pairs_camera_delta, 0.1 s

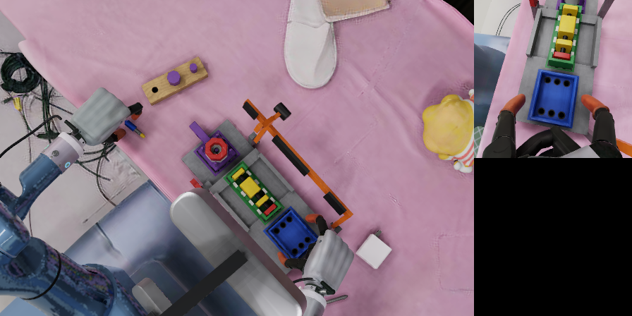R 114 155 1288, -40 -17 90, 61 -78 12, 79, tips 29 84 132, 23 151 140, 4 69 73, -14 77 67, -33 79 67. L -228 -70 1387, 30 8 95, 63 -76 -14, 29, tips -18 94 118, -2 119 149, 7 71 81, 25 77 72, 45 80 77. Camera 1374, 0 -15 -99

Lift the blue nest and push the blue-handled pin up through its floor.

R: position x=+0 y=+0 z=+0 rotation rx=+0.0 ry=+0.0 rz=+0.1 grip=-2 thumb thumb_x=+0 thumb_y=+0 thumb_z=+0 index index_x=+0 index_y=+0 index_z=+0 | L: position x=+0 y=+0 z=+0 rotation rx=+0.1 ry=+0.1 rz=+0.0 grip=-2 thumb thumb_x=+0 thumb_y=+0 thumb_z=+0 index index_x=+0 index_y=+0 index_z=+0
